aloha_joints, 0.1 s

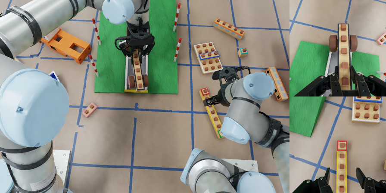R joints 68 -113 151 -141 -81 -41, 340 -321 82, 25 8 -97, 32 -95 1, 62. L joints -113 -116 -82 -90 85 144, 468 4 151, -33 2 -94, -21 97 10, 32. Camera -4 -44 900, 39 1 -92, 5 -100 1
[-1.973, -2.025, -1.429, -1.563, 1.484, 2.516, 0.36, 1.182, -1.965, 2.643, -2.453, -1.414, -0.711, 0.70]

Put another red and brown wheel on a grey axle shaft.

[-1.964, -2.030, -1.458, -1.497, 1.483, 2.606, 0.00, 1.183, -1.921, 2.655, -2.507, -1.413, -0.710, 0.71]
